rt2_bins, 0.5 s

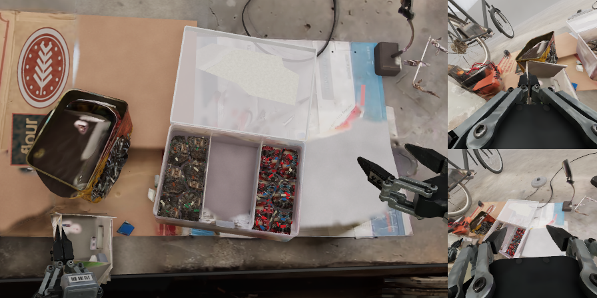R 503 -262 225, 70 41 -59, 32 -91 -26, 83. L 423 182 95, 93 25 -27, 13 -91 -40, 2. Camera 292 2 849, 33 -8 -94, -1 -100 8

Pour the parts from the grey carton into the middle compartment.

0 128 128 128 128 128 128 49 129 156 111 72 138 136 255
